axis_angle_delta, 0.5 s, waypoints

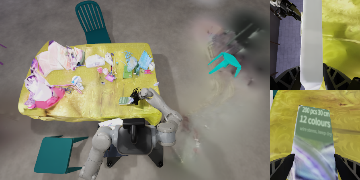R 354 28 50, -1 64 -76, 100 1 0, 64. L 48 292 -25, 95 -32 -2, -2 0 -100, 26. Camera -19 -15 1275, 37 0 -93, -5 -100 -2

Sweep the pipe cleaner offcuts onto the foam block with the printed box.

right position: 0.6 -0.6 -0.1; rotation: -0.68 -0.13 -0.72 0.8; gripper: 2.4
left position: -0.4 1.4 2.2; rotation: 0.01 -0.41 0.91 1.6; gripper: 0.0
